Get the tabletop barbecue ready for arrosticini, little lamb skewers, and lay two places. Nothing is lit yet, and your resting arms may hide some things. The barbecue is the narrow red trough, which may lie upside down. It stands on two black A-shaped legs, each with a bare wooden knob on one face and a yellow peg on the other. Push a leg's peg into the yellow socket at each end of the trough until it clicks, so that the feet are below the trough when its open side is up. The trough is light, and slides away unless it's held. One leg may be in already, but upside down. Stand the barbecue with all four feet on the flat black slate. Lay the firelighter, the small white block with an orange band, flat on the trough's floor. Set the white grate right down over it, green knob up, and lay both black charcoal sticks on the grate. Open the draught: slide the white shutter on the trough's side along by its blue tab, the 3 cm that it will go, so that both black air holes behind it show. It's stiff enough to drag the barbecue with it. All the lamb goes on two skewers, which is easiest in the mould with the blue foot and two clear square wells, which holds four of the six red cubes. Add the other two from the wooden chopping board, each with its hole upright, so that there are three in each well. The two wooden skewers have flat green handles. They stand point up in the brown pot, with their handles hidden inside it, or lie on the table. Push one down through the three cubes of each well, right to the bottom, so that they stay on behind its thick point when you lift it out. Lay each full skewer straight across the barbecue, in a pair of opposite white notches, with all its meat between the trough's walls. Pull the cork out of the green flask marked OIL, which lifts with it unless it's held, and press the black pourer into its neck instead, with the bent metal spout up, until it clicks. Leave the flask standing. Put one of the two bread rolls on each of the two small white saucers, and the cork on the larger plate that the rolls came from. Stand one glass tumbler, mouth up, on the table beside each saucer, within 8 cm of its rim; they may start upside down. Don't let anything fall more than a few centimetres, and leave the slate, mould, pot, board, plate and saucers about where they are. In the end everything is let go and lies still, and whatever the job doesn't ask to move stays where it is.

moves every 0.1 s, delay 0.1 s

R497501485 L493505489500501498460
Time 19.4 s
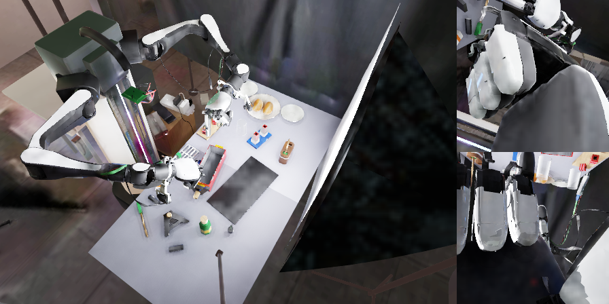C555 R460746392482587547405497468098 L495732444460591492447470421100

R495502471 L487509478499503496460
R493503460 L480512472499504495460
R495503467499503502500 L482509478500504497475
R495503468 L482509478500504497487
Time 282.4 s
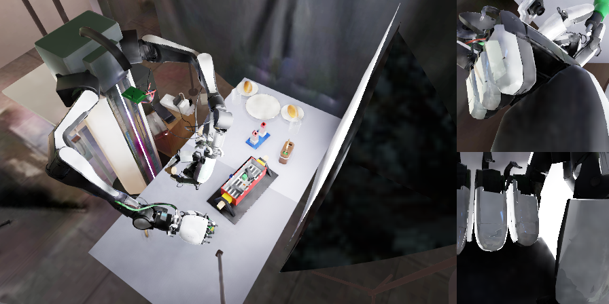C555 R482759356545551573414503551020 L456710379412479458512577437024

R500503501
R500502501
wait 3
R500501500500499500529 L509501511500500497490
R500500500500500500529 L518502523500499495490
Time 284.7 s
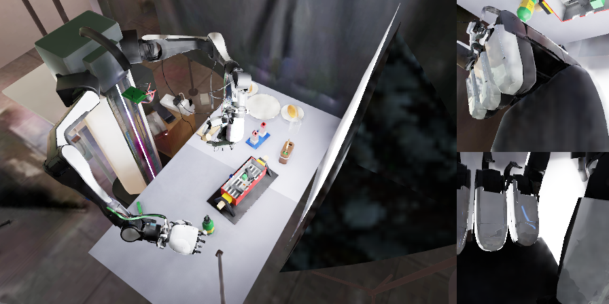C555 R473760346540556572411506545038 L485714418412501452536568436024

R477503507492491501505 L519503533499497494490
R484502505495494501505 L515502525499497496490
R485502509496494501500 L516503526499498496490
R483503512494492501500 L517504530499498495490
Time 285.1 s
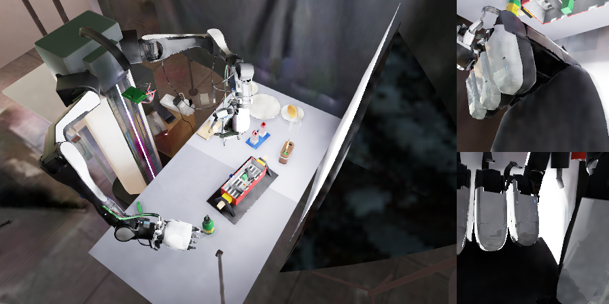C555 R466761348532564570407509535039 L491715429413507450542564436024

R480504516494491501500 L518503533499497495490
R486502512496494501500 L514503525500498496490
R485502512496494501500 L515503525500497496490
R482503514494492501500 L516504529499498495490
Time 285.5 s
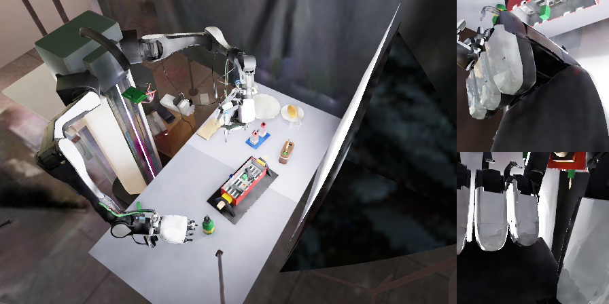C555 R460763353524570568403510524039 L497717439415512449547561436024

R479504518493491501500 L517503533498498494490
R486502513496494501500 L514503525499497496490
R486502514497494501500 L514504525499497496490
R483503515494492501500 L515505530499498495490
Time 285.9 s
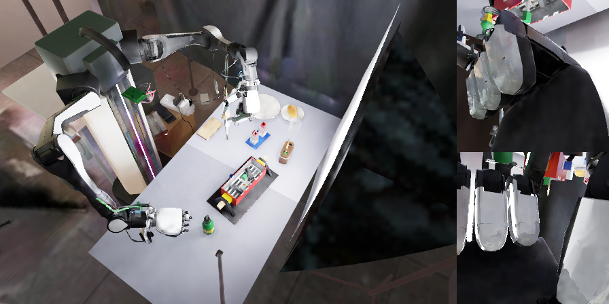C555 R454765359516575564401510513039 L503718449417518447553556437024

R479504518493491502500 L517504533499497495490
R485503515496494501500 L514503524499496497490
R485502514497494501500 L514505525499496496490
R482503515495492501500 L516507530499497494490
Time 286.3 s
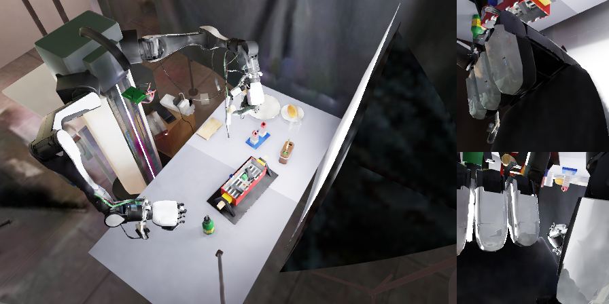C555 R448767364509581559400510501039 L508720460420523444558552437024

R480504518493491501500 L517506533498497494490
R485503515496494501500 L512505524499497497490
R485503515497494501500 L513507524499497497490
R483503515494492501500 L515509528499497495490
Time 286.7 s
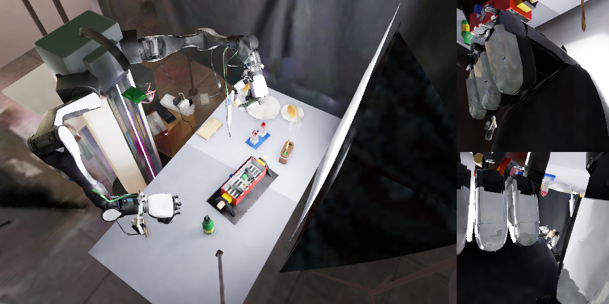C555 R442768369503585553401509491039 L513721469423527442563547438024

R480504518494491502500 L518509531498496495490
R485503515497494501500 L513508525499497497490
R485503515496494501500 L513511524498496497490
R482503516494492501500 L515514526498497495490
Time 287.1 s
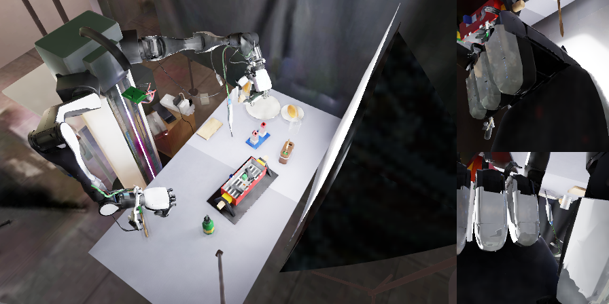C555 R435770375496589545402507479039 L519725480427533440568541439024

R478504519494491502500 L518516529498496495490
R484503514497494502500 L513512521498496497490
R485503515497494501500 L513514520498496497490
R483503516494492500500 L516518523498497494490
